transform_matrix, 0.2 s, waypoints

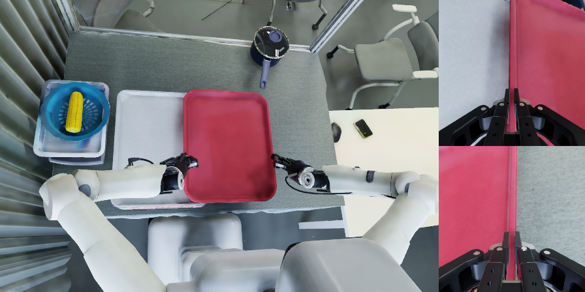R 399 -224 156, 58 28 -76, 0 -94 -35, 9. L 404 121 156, 57 -28 -77, 0 -94 34, 9. Camera 151 201 1140, 28 -20 -94, -5 -98 19
right matrix: 0.815 0.000 0.579 0.399 -0.201 -0.938 0.283 -0.224 0.543 -0.347 -0.764 0.156; gripper: 0.009
left matrix: 0.819 -0.005 0.573 0.404 0.190 -0.941 -0.279 0.121 0.541 0.337 -0.770 0.156; gripper: 0.009

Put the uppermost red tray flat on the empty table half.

right matrix: 0.813 -0.007 0.582 0.400 -0.206 -0.939 0.277 -0.262 0.544 -0.345 -0.765 0.156; gripper: 0.000
left matrix: 0.820 -0.009 0.573 0.403 0.189 -0.940 -0.286 0.084 0.541 0.342 -0.768 0.156; gripper: 0.000
